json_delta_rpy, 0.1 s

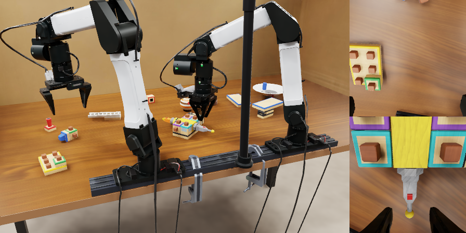R 186 5 83, -1 -2 -100, 63 -78 1, 35. L 234 443 156, -5 -2 -100, 27 -96 1, 94. Camera -722 420 517, 87 -30 -40, -33 -95 -1

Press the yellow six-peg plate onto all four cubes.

{"right": {"position": {"x": -0.2, "y": 0.0, "z": 0.7}}, "left": {"position": {"x": -5.9, "y": 10.9, "z": -9.1}, "rotation": {"roll": -0.1, "pitch": 1.1, "yaw": 0.0}, "grip": 1.00}}
